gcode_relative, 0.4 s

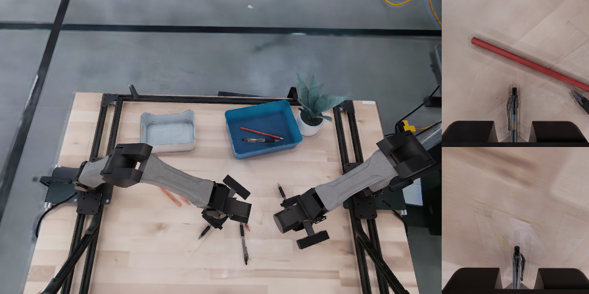R -46 -201 30, 15 0 -99, -35 94 -5, 8. L -118 52 13, 11 -7 -99, -64 -77 -1, 8. Camera -309 47 1031, 42 -2 -91, 1 -100 3

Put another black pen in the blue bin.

T1 G91 G1 X69.0 Y29.6 Z47.1 A0.8 B3.9 C-13.9 S0.0
T2 G91 G1 X0.0 Y0.0 Z0.0 A0.0 B0.0 C0.0 S0.0
